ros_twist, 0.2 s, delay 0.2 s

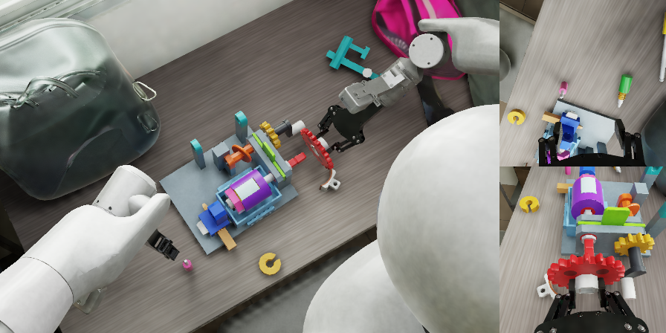R 346 -152 90, -3 81 -59, 99 10 8, 27. L 324 231 184, 0 0 -100, 88 48 0, 68. Camera 52 198 1220, 27 -16 -95, -51 -86 0

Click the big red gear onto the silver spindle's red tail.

right_twist: {linear: {x: 0.008, y: 0.011, z: -0.024}, angular: {x: 0.11, y: 0.02, z: -0.03}}
right_gripper: {position: 0.000}
left_twist: {linear: {x: 0.000, y: 0.000, z: 0.000}, angular: {x: 0.00, y: 0.00, z: 0.00}}
left_gripper: {position: 0.068}
